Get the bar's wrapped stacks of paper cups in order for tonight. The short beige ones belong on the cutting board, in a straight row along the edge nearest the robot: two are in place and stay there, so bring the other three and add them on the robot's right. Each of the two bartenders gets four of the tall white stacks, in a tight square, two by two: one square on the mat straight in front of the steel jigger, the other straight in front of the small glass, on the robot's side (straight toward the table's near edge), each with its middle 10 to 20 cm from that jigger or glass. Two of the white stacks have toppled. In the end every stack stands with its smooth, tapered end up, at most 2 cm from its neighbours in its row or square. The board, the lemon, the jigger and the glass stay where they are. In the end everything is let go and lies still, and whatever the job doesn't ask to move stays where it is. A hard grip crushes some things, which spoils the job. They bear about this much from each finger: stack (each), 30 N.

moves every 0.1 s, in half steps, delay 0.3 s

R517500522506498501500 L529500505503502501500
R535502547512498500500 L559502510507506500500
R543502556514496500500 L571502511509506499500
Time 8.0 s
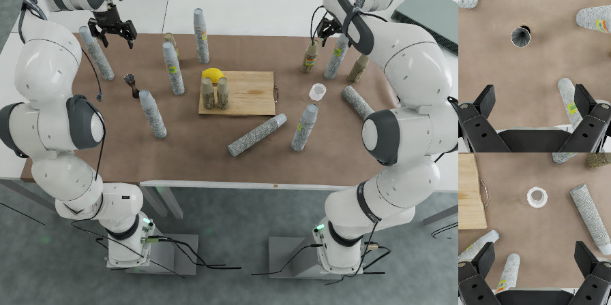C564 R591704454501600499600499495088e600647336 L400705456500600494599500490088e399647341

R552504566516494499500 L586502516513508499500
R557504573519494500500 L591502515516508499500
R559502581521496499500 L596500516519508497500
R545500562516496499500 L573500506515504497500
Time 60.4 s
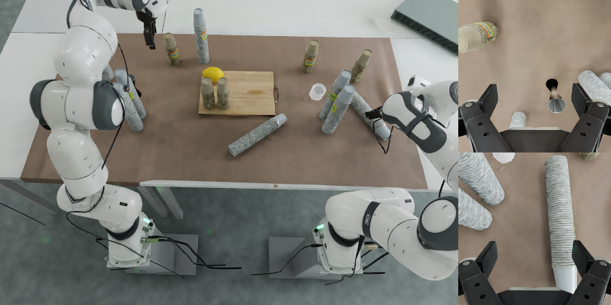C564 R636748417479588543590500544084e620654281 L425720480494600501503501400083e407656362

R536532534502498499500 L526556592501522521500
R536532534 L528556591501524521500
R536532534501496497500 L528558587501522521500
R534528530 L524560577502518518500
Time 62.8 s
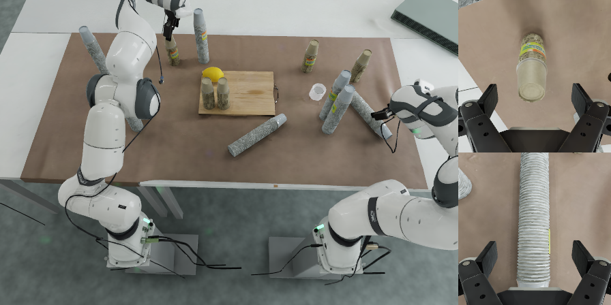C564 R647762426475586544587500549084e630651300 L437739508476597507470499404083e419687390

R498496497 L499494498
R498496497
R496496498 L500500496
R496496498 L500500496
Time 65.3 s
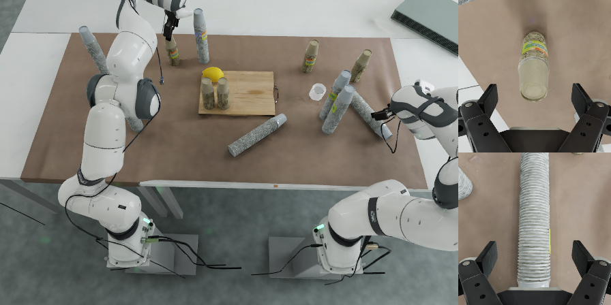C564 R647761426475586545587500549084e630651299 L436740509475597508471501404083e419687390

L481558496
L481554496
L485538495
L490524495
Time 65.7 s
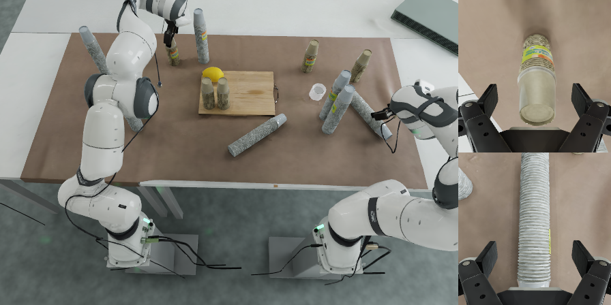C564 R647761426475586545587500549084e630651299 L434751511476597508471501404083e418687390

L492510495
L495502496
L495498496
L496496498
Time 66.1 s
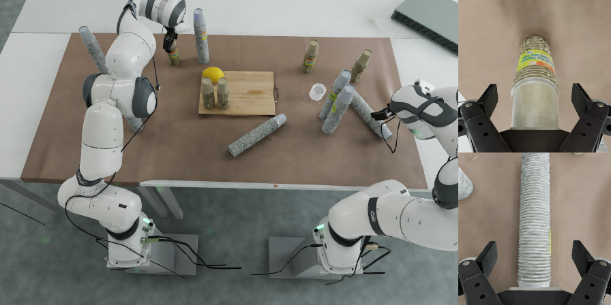C564 R647761426475586545587500549084e630651299 L432758511476597507471500404083e417686390

L494496499
L496498500
L496498500499500503469
L496498500499500503469
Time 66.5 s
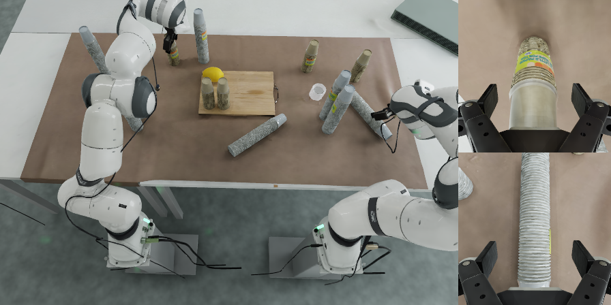C564 R647761426475586545587500549084e630651299 L432758510476597507471500404083e417686390

L497498499499500503470
L497498499498500501486
hold
hold
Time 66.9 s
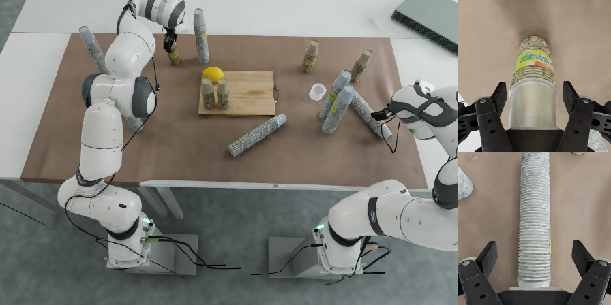C564 R647761426475586545587500549084e630651299 L432758510476597507471500404059e417686390

hold
hold
hold
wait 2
L502498506
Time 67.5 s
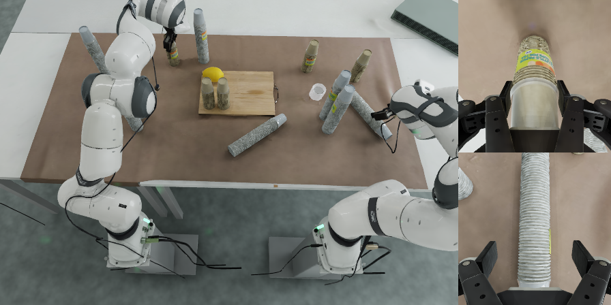C564 R647761426475586545587500549084e630651299 L431758510475597507471499404052e417686390

L502500506
L500488504
L502476503
L502452503
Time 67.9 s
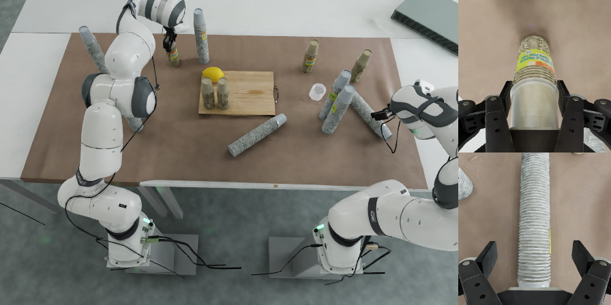C564 R647761426475586545587500549084e630651299 L431757510475597506472499404052e417686390

L502434503
L502446503
L502468506
L502492506
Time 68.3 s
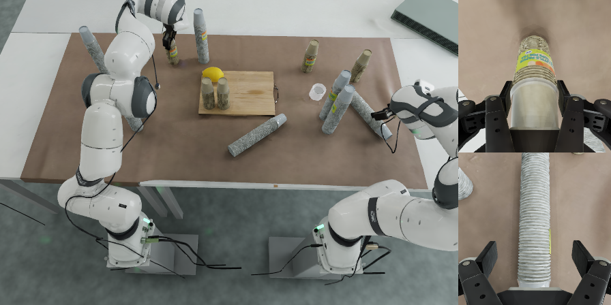C564 R647761426475586545587500549084e630651299 L431753510475597506472499404052e417686390

L502504503
L502510503
L502508503
L502508503
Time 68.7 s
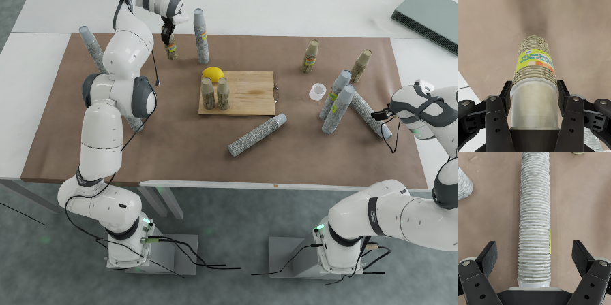C564 R647761426475586545587500549084e630651299 L431747510475597507474500404052e417686390

L503506505
L503502505
L502500506
L502498503
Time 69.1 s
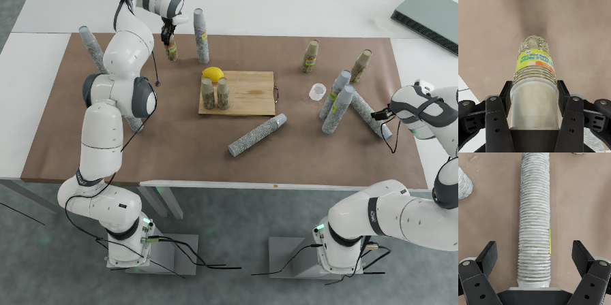C564 R647761426475586545587500549084e630651299 L431748510475597506472499404052e417686390

L502498503
hold
hold
hold
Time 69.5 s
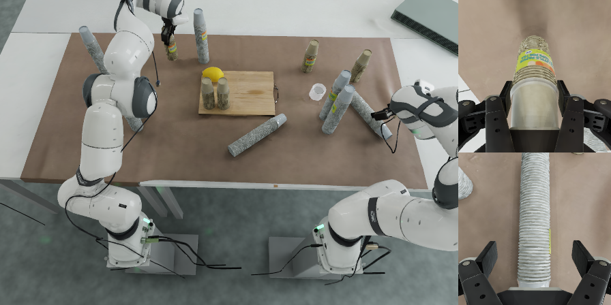C564 R647761426475586545587500549084e630651299 L431748510475597506471499404052e417686390

hold
L501480468
L499460436
L498436394502502499500
L498418354
L496432365
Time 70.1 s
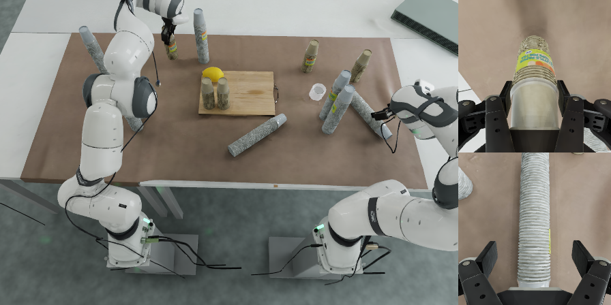C564 R647761426475586545587500549084e630651299 L432747510475597507471500404052e417685389

L495444363
L496460372498498501500
L500470374
L500480397
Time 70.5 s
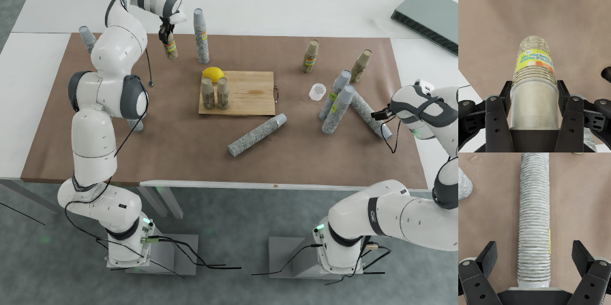C564 R647761426475586545587500549084e630651299 L432736500477597509468501405052e414671379

L504476395
L508474390
L511470381501496502500
L508476397
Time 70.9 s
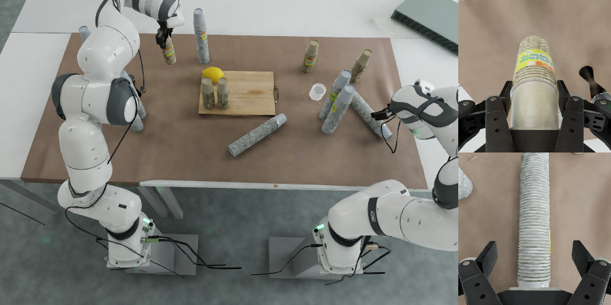C564 R647761426475586545587500549084e630651299 L433731488477597508467500406052e412661368

L509476392
L513478387501496502500
L517478379
L513484394
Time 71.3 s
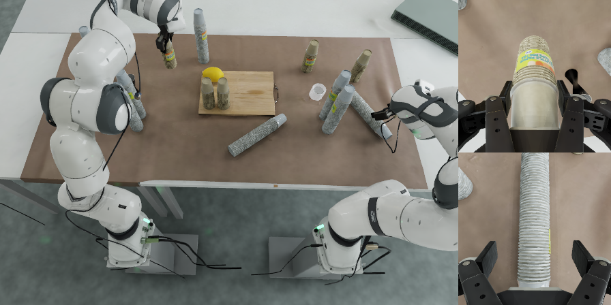C564 R647761426475586545587500549084e630651299 L435726478477597508466500406052e411655359

L518486391
L522490386499496503500
L530492376
L523496392
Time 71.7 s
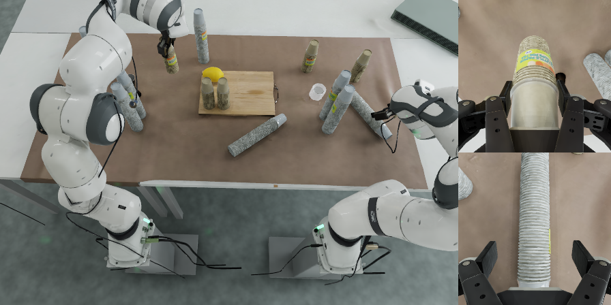C564 R647761426475586545587500549084e630651299 L439722468477597509465501406052e409651350

L528500392
L532504391500494500500
L541510386500494500500
L530510399498492501500
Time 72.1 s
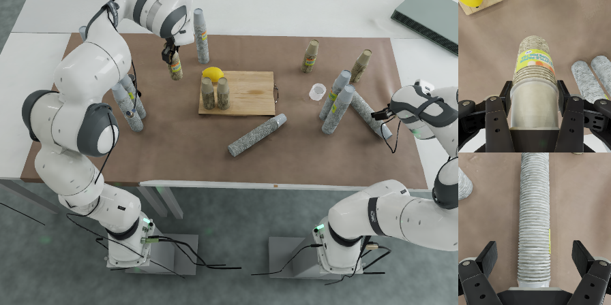C564 R647761426475586545587500549084e630651299 L444720457476597510464500407052e408649343

L534514402498492501500
L539518401498492501500
L548522398498492501500
L535520411498492501500
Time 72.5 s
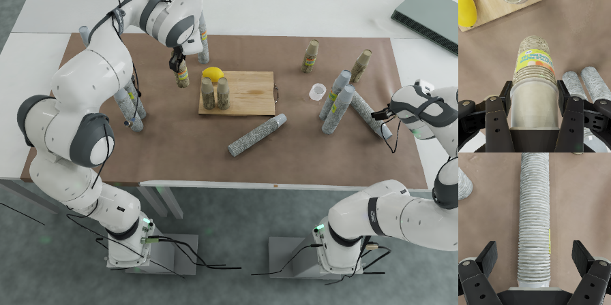C564 R647761426475586545587500549084e630651299 L452720448476597510464501407052e408647337

L537522414498492501500
L541526416500492500500
L551530413500492500500
L538526423501492502500
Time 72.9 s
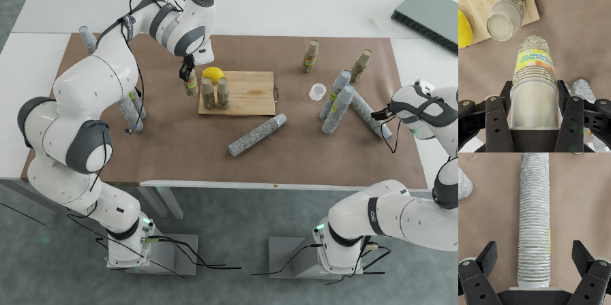C564 R647761426475586545587500549084e630651299 L461722439477597509464500407052e408647335

L543530430501492502500
L549534435501492502500
L559540436501490502500
L547538448500492500500
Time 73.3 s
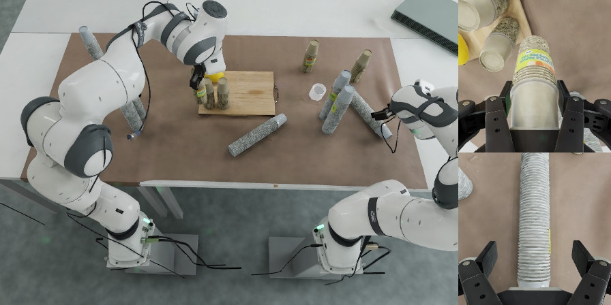C564 R647761426475586545587500549084e630651299 L470725432477597509464500407052e410647334

L556544457500492500500
L562546467500492500500
L575550468500490500500
L562540474498490501500
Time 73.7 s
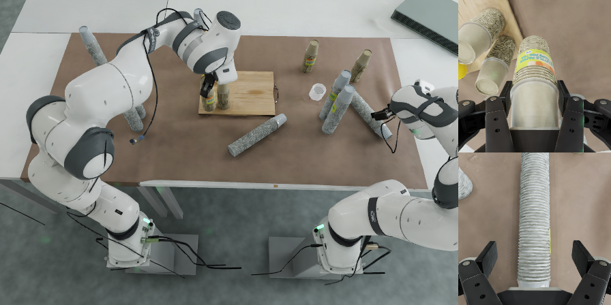C564 R647761426475586545587500549084e630651299 L478728425476597509465500406052e411647334

L565536494499492503500
L568532513501492502500
L575534528502492503500
L557528522503492505500
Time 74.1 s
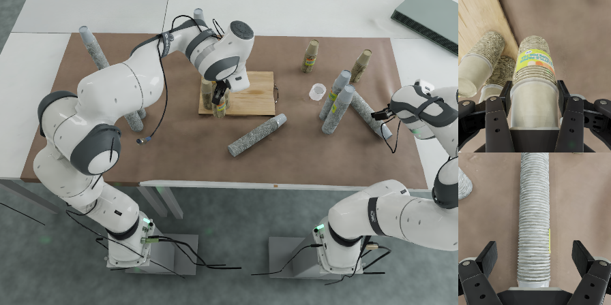C564 R647761426475586545587500549084e630651299 L488734422477597508467500406052e415649338

L550526537502492506500
L541522552503492508500
L539518568503492508500
L529512553503494508500
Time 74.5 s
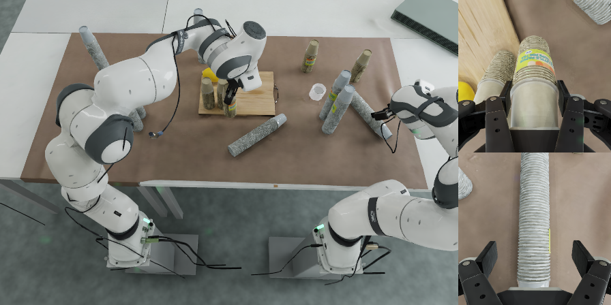C564 R647761426475586545587500549084e630651299 L498738426479598507468500405052e421652347

L524520556502494506500
L517524556503494508500
L511526555503494508500
L508518538503496508500
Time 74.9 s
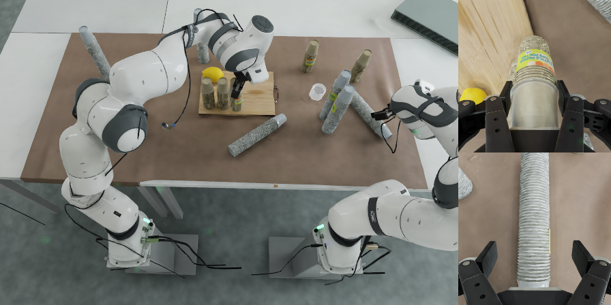C564 R647761426475586545587500549084e630651299 L504741435479598507469500405052e426658356

L504522524503496508500
L500524512503498508500
L497524507503498508500
L496522505503498508500
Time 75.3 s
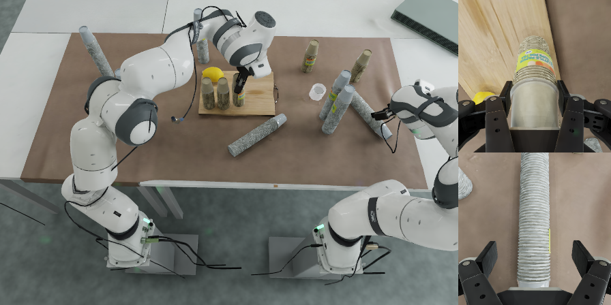C564 R647761426475586545587500549084e630651299 L507745444479598506471500404052e430663362

L496514505504498507500
L497514502506498506500
L497514499506498506500
L498516497506500506500
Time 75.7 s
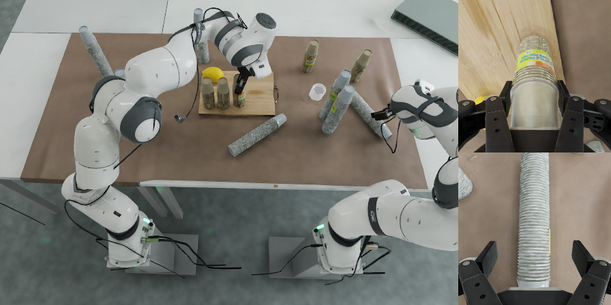C564 R647761426475586545587500549084e630651299 L507749446478597505471498404052e432666365

L498518497506498506500
L497518495506498506500
L495514496506498506500
L494510494506498506500
